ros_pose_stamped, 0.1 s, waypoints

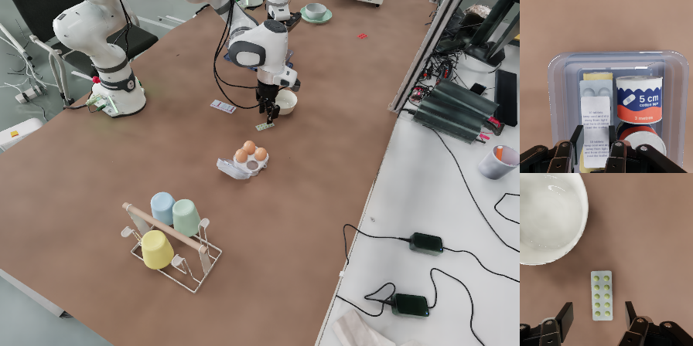R 543 -360 52, 0 0 -100, 81 -58 0, 61. L 384 30 75, 0 0 -100, -4 -100 0, 30. Camera 884 -1138 848, -24 54 -81, 89 46 4
right_pose: {position: {x: 0.5428, y: -0.3601, z: 0.0517}, orientation: {x: 0.889, y: 0.459, z: 0.000, w: 0.001}}
right_gripper: {position: 0.0608}
left_pose: {position: {x: 0.3839, y: 0.0298, z: 0.0755}, orientation: {x: -1.000, y: 0.019, z: -0.001, w: 0.000}}
left_gripper: {position: 0.0305}

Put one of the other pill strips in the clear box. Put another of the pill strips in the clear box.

right_pose: {position: {x: 0.5428, y: -0.3601, z: 0.0237}, orientation: {x: 0.889, y: 0.458, z: -0.001, w: 0.000}}
right_gripper: {position: 0.0612}
left_pose: {position: {x: 0.3839, y: 0.0298, z: 0.0955}, orientation: {x: -1.000, y: 0.024, z: 0.001, w: 0.000}}
left_gripper: {position: 0.0700}
